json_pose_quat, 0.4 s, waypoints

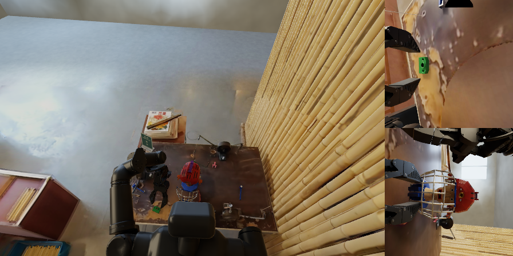R 312 40 63, 99 -11 -9, -11 -99 0, 45. L 296 213 48, -52 20 -83, -35 -94 0, 59. Camera -99 -3 1261, 66 1 -75, 5 -100 2
{"right": {"position": [0.312, 0.040, 0.063], "rotation": [0.040, 0.739, -0.041, 0.672], "gripper": 0.045}, "left": {"position": [0.296, 0.213, 0.048], "rotation": [0.053, -0.941, 0.170, 0.287], "gripper": 0.059}}

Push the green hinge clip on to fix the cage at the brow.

{"right": {"rotation": [0.040, 0.739, -0.041, 0.671], "gripper": 0.000}, "left": {"position": [0.278, 0.220, 0.017], "rotation": [0.047, -0.943, 0.154, 0.290], "gripper": 0.060}}
